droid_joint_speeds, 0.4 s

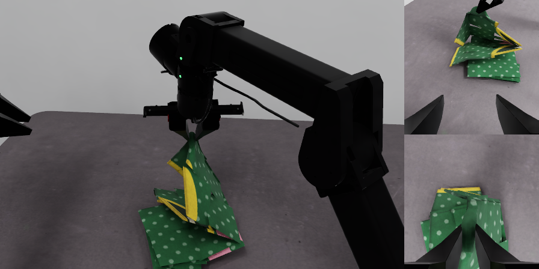R joints 46 127 135 -74 16 33, 390 25 195, 45 9 -89, 17 -99 -2, 13. L joints 27 88 85 -90 57 92, 289 293 258, 37 -75 -55, -89 -45 1, 51. Camera -309 -53 564, 88 8 -46, 9 -100 0

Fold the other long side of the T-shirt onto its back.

[-0.32, -0.16, 0.34, 0.07, -0.67, 0.31, 1.00, 0.00, 0.00, 0.00, 0.00, 0.00, 0.00, 0.45]
